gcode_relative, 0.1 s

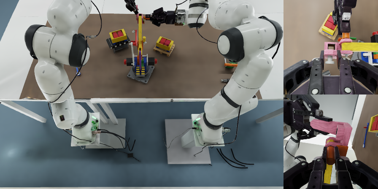R 536 -9 297, -4 100 6, 14 7 -99, 17. L 567 60 320, -3 -48 -87, -100 -2 5, 27. Camera -294 6 982, 42 2 -91, 1 -100 -2

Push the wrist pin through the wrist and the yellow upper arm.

T1 G91 G1 X-0.3 Y1.1 Z0.1 A0.0 B-2.2 C-0.2 S0.3
T2 G91 G1 X0.0 Y0.0 Z0.0 A0.0 B0.0 C0.0 S0.0
